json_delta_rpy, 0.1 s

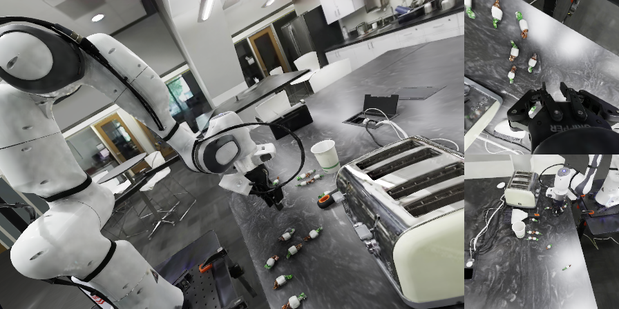R 433 91 76, 2 1 -100, -30 95 0, 42. Camera 309 -533 512, 13 94 -31, 84 -27 -47

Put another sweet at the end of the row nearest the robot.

{"arm": {"position": {"x": 5.6, "y": 11.8, "z": 0.3}, "rotation": {"roll": 0.0, "pitch": -0.1, "yaw": 0.9}}}
